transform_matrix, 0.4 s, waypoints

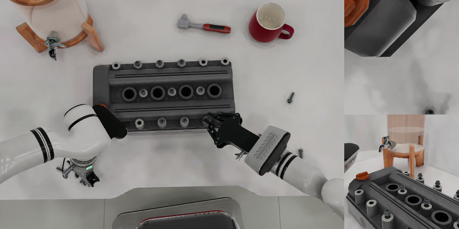R 309 -95 115, 61 63 -47, 72 -69 1, 12. L 207 238 27, -23 26 -94, -75 -66 0, 22. Camera 160 12 972, 20 -2 -98, -10 -99 0
right matrix: 0.321 0.722 0.613 0.309 0.349 -0.692 0.632 -0.095 0.880 0.011 -0.475 0.115; gripper: 0.012
left matrix: 0.620 -0.751 -0.227 0.207 -0.705 -0.661 0.258 0.238 -0.344 0.000 -0.939 0.027; gripper: 0.022

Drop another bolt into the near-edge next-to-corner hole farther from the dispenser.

right matrix: 0.321 0.722 0.613 0.308 0.350 -0.692 0.632 -0.096 0.880 0.012 -0.475 0.110; gripper: 0.000
left matrix: 0.619 -0.752 -0.227 0.211 -0.707 -0.659 0.255 0.233 -0.342 0.003 -0.940 0.019; gripper: 0.023
